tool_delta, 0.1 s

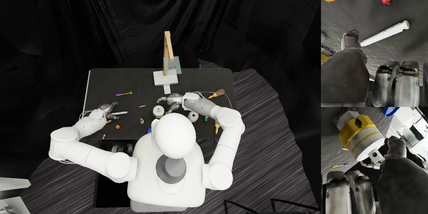R 31 1170 425, -60 71 -38, 53 -1 -85, 91, tips -55 -50 201, -53 -156 200, -17 -80 100, 3 -81 93, 21 -87 83. L -324 1232 416, 27 96 6, -15 -2 99, 95, tips -49 52 199, -52 164 197, -13 80 100, 8 81 93, 26 87 83. Camera 1275, 1 94 35, 100 -1 0

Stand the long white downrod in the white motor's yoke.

R500500500500500500502t500500500i500500500 L505498500500501500500
